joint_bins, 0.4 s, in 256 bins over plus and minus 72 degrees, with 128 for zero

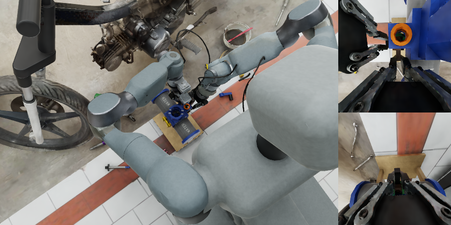R joints -3 49 -84 98 -146 27 17, 288 -45 114, -4 41 -91, -100 -5 2, 16. L joints -2 -75 76 -76 14 -22 67, 326 -15 145, -28 -3 -96, -6 100 -1, 11. Camera 48 229 1376, 21 -13 -97, -53 -84 0

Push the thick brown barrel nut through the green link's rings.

128 128 128 128 128 128 128 0 128 128 128 127 128 128 128 65
